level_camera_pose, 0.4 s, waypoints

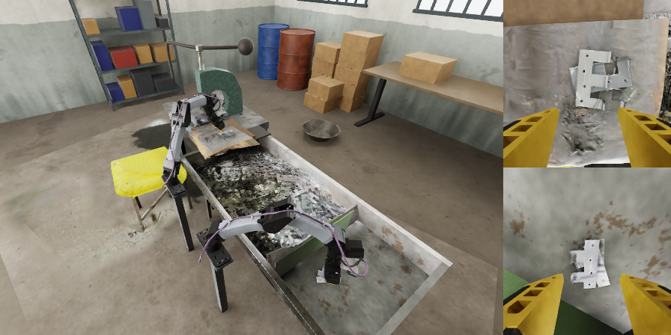R 355 1010 540, 15 99 -2, -31 3 -95, 74. L -218 821 1461, 36 93 13, 58 -12 -81, 74. Camera 1067, 0 62 78, 100 0 0
R589752385515599498469503405074 L445705615536593513558488419074

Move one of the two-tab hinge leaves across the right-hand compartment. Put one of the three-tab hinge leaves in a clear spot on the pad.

R587753389506600502467504406073 L447706614544590506547483414073
